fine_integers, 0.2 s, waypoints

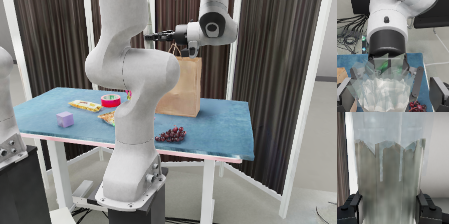R 391 -165 378, -1 100 -8, -100 -1 2, 41. L 384 -139 521, -1 -78 -63, -100 0 2, 66. Camera -652 -537 504, 89 26 -37, 28 -96 0
39090,-16457,37797,-12702,12822,11946,4127,38424,-13942,52150,16983,-16741,7853,6579

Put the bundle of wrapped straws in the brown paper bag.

39018,-16420,37821,-12733,12786,11918,119,38531,-13854,51714,16867,-16767,8161,2590
